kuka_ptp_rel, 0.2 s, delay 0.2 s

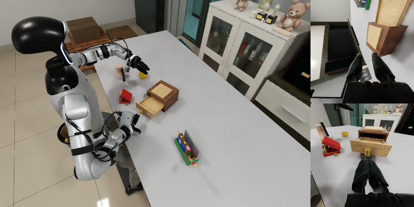R joints 17 -51 50 -18 26 -19 -14, 219 -62 60, 79 58 -17, 59 -81 0, 0. L joints -39 53 -27 29 32 -57 -18, 358 109 171, 46 -80 -38, -19 33 -93, 20. Camera 63 -555 719, 31 59 -74, 89 -46 0

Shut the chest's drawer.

R: PTP_REL {A1 -5.31, A2 3.00, A3 -0.33, A4 1.55, A5 2.27, A6 4.38, A7 0.78}
L: GRIP(18.7)
